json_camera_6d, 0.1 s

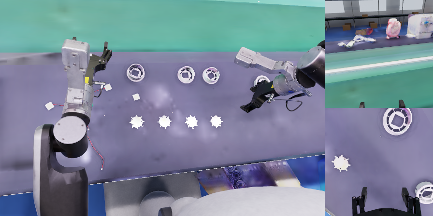R 277 -31 737, -26 20 95, 53 -79 31, 69. L -184 -159 592, -1 -86 50, 97 10 20, 69. Camera 707, 20 -24 -95
{"right": {"position": [0.277, -0.031, 0.737], "rotation": [-0.810, -0.579, -0.099, 0.527, -0.791, 0.311], "gripper": 0.069}, "left": {"position": [-0.184, -0.159, 0.592], "rotation": [0.223, -0.494, -0.840, 0.975, 0.100, 0.200], "gripper": 0.069}}

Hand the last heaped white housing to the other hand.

{"right": {"position": [0.328, -0.065, 0.752], "rotation": [-0.746, -0.658, -0.103, 0.604, -0.734, 0.311], "gripper": 0.069}, "left": {"position": [-0.184, -0.159, 0.592], "rotation": [0.223, -0.494, -0.840, 0.975, 0.100, 0.200], "gripper": 0.069}}
